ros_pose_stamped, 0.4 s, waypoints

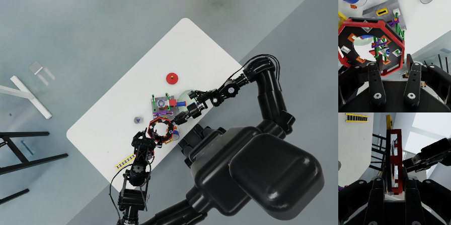R 295 62 276, 22 96 -18, -23 23 95, 25. L 339 162 295, 39 -49 -78, 82 56 6, 47. Camera 274 85 1173, 8 -6 -99, -69 -73 -1
right_pose: {position: {x: 0.2949, y: 0.0625, z: 0.2756}, orientation: {x: -0.017, y: 0.767, z: 0.621, w: 0.160}}
right_gripper: {position: 0.0248}
left_pose: {position: {x: 0.3386, y: 0.1617, z: 0.2952}, orientation: {x: 0.449, y: 0.830, z: -0.131, w: 0.305}}
left_gripper: {position: 0.0466}

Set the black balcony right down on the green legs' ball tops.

right_pose: {position: {x: 0.3508, y: 0.0242, z: 0.2890}, orientation: {x: 0.128, y: 0.709, z: 0.668, w: 0.187}}
right_gripper: {position: 0.0000}
left_pose: {position: {x: 0.3783, y: 0.2793, z: 0.2883}, orientation: {x: 0.251, y: 0.909, z: -0.088, w: 0.322}}
left_gripper: {position: 0.0479}
